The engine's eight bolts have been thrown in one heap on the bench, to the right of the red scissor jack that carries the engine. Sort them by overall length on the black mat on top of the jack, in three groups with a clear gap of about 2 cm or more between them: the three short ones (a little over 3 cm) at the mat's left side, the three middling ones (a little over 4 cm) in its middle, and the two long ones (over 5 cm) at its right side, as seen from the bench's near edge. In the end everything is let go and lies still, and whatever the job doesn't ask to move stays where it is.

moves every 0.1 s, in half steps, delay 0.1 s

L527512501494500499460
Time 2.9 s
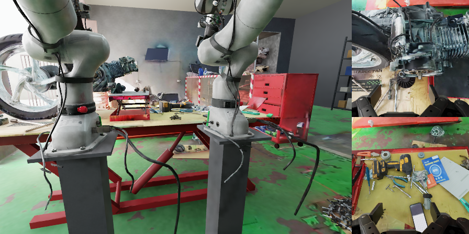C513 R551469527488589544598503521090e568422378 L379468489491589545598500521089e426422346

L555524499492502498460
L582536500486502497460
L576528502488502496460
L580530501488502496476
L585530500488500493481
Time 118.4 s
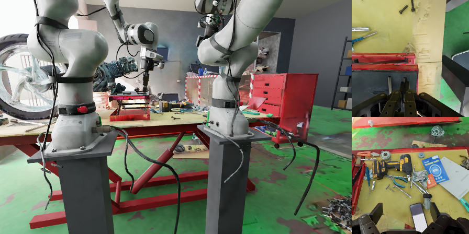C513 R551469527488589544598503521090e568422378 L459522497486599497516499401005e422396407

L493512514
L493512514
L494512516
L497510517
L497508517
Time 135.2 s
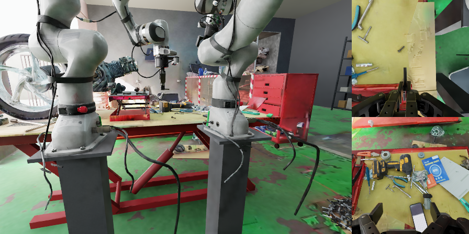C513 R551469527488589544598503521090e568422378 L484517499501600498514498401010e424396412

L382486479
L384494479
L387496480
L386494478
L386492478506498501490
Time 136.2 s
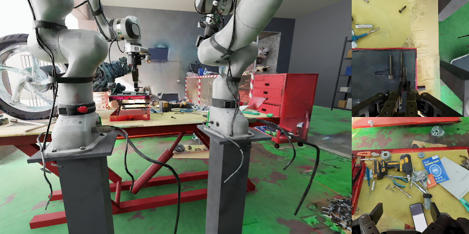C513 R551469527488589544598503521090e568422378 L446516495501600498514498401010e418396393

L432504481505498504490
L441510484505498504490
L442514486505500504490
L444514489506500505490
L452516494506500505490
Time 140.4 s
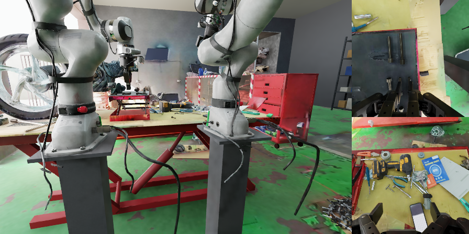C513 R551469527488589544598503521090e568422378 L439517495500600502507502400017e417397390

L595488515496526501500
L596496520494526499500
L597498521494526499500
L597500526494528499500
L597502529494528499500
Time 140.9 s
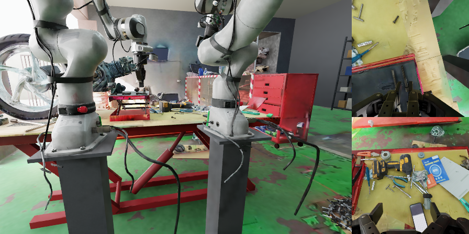C513 R551469527488589544598503521090e568422378 L457515497500600502490502401017e418396396

L597504529494530499500
L593516531496530501500
L591530530497530499500
L586540531497530499500
L577556528496530498500
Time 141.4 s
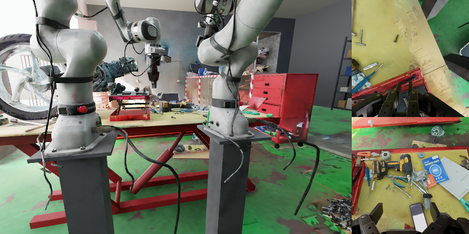C513 R551469527488589544598503521090e568422378 L475517501499600502473501404017e421396409

L566568526496530498500
L560576524496530498500
L555580523496532498500
L552582523497532499500
L552582523497532499500
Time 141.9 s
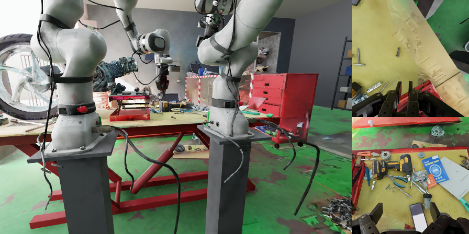C513 R551469527488589544598503521090e568422378 L487531504499600501458501409017e425399426

L549578522497530499500
L543568521496528498500
L536556521496524498500
L527544523499520498500
L515526522500516500500
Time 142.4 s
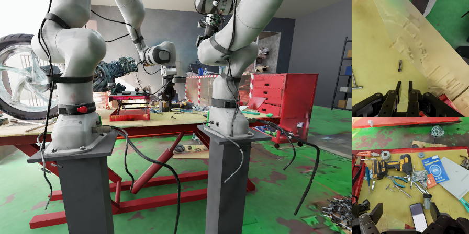C513 R551469527488589544598503521090e568422378 L495545506500600500444500417017e430405441

L511518519500514500500
L508512519500512500500
L508510519502512499500
L507510517502512499500
L506510515502512499500
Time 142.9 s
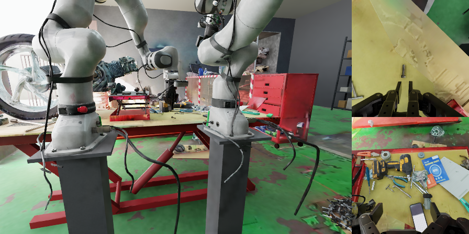C513 R551469527488589544598503521090e568422378 L498550507500600500440500420017e432408446

L506510515500512500500
L506510515500512500500
L504508517500510500500
L501504516500508500500
L498500516500506500500
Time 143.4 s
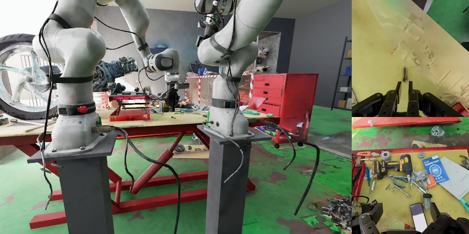C513 R551469527488589544598503521090e568422378 L500553507500600500437500422017e433410448

L497496514500506500500
L497494514502506499500
L496492512502506499500
L495492513502506499500
L495492511
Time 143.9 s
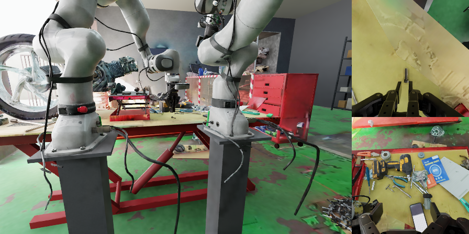C513 R551469527488589544598503521090e568422378 L500554508500600500436500423017e433411449

L496494508
L497494502
L499496498
L499496496
L499496496
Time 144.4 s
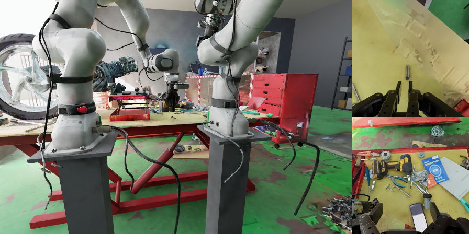C513 R551469527488589544598503521090e568422378 L500554510500600500435501424017e433411449

L499496496
L499496496
L499496496
L499496496
L499496496
L499496496
L502512492
L501524487
L503532483
L503536486
L502540492
L502540496
L503542501
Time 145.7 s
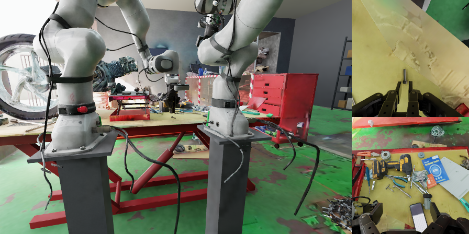C513 R551469527488589544598503521090e568422378 L500556507501600500434500425017e434411449

L503538501
L502538503
L502536503
L503534505
L503532505
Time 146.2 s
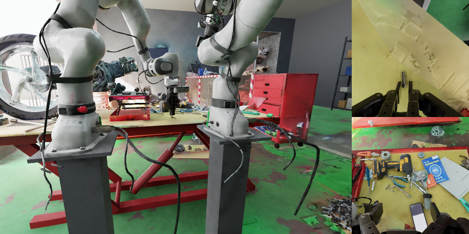C513 R551469527488589544598503521090e568422378 L500559507501600499434500425017e435412451

L502528506
L502524506
L503522508
L503522508
L503522508
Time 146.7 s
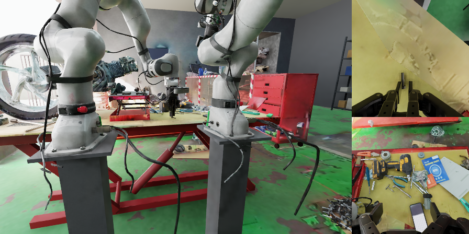C513 R551469527488589544598503521090e568422378 L500560506501600499434500425017e435413452

L503520505
L503514505
L502510503
L501506502
L502500503
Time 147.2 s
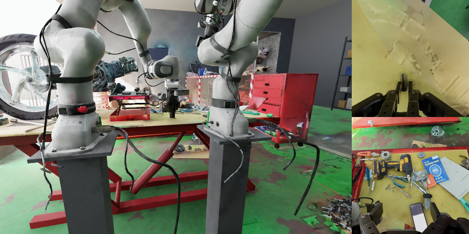C513 R551469527488589544598503521090e568422378 L500563507501600500435500424017e436414453

L501494504
L501492504
L498494501
L497494499
L496496498
